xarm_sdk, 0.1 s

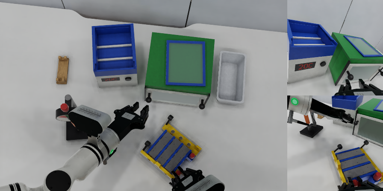R 232 -76 51, 53 47 -71, 66 -75 0, 13. L 384 45 95, 74 -44 -50, -29 -89 35, 24. Camera 115 3 1025, 31 4 -95, 12 -99 0
right.set_servo_cartesian([231.6, -76.2, 51.3, -179.7, -44.9, 41.0])
right.set_gripper_position(184)
left.set_servo_cartesian([384.1, 45.1, 95.1, 144.6, -52.3, 11.0])
left.set_gripper_position(344)

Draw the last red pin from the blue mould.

right.set_servo_cartesian([231.6, -76.5, 55.7, -179.6, -44.9, 40.8])
right.set_gripper_position(0)
left.set_servo_cartesian([383.8, 45.0, 94.9, 144.6, -52.3, 11.0])
